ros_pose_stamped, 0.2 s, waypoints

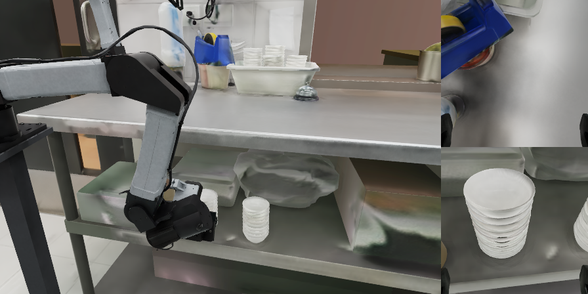R 358 -197 112, 31 86 -41, 95 -32 6, 98. L 275 251 651, 43 0 -90, -1 -100 0, 98. Camera 422 -825 557, 0 93 -37, 100 0 0
right_pose: {position: {x: 0.3576, y: -0.1968, z: 0.1115}, orientation: {x: -0.672, y: -0.503, z: -0.454, w: 0.299}}
right_gripper: {position: 0.0982}
left_pose: {position: {x: 0.2747, y: 0.2508, z: 0.6512}, orientation: {x: -0.976, y: 0.003, z: -0.219, w: 0.001}}
left_gripper: {position: 0.0982}

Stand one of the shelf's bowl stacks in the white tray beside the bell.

right_pose: {position: {x: 0.3369, y: -0.1767, z: 0.0935}, orientation: {x: -0.649, y: -0.521, z: -0.427, w: 0.355}}
